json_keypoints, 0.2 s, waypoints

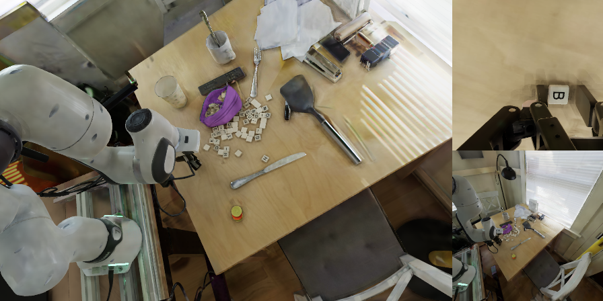R 280 190 14, 0 0 -100, -45 89 0, 34. Camera 552 -198 868, -17 41 -90, 92 -27 -29
{"arm": {"points": [279.9, 189.9, 134.5, 292.4, 165.6, 14.5, 267.8, 214.2, 14.5]}}

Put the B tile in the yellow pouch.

{"arm": {"points": [280.3, 189.8, 135.1, 285.2, 180.3, 15.1, 276.0, 198.5, 15.1]}}
